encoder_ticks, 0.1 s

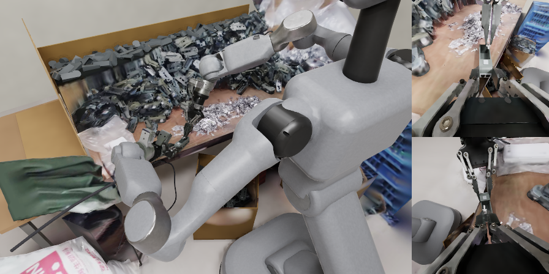R joints -152 -91 91 57 63 -7 -49, 447 245 53, -26 55 -80, 91 41 -1, 8. L joints 65 -28 -18 -88 -32 1 56, 430 292 22, 37 -73 -57, -89 -46 0, 25. Camera -291 553 853, 61 -34 -71, -48 -88 0
320,1008,3080,2700,2765,1965,1485,8,2783,1729,1840,1044,1683,2057,2688,25

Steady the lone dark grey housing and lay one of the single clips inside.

265,1006,3177,2655,2653,1959,1427,2,2783,1729,1840,1044,1683,2057,2688,17
